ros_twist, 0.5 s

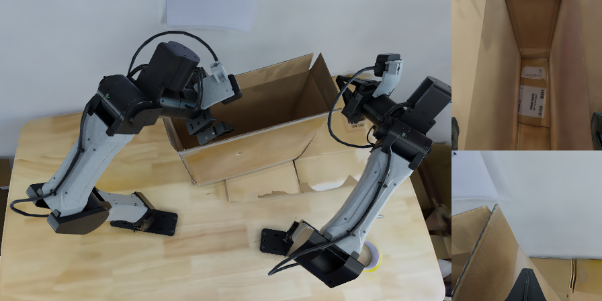R 329 -232 394, 74 62 -27, 53 -78 -34, 0. L 218 22 389, 40 -58 -71, -87 -48 -9, 97. Camera -99 -40 970, 36 6 -93, 16 -99 0

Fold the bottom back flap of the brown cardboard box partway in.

right_twist: {linear: {x: 0.000, y: 0.000, z: 0.000}, angular: {x: 0.00, y: 0.00, z: 0.00}}
right_gripper: {position: 0.000}
left_twist: {linear: {x: -0.001, y: 0.002, z: -0.031}, angular: {x: 0.00, y: 0.00, z: 0.00}}
left_gripper: {position: 0.098}
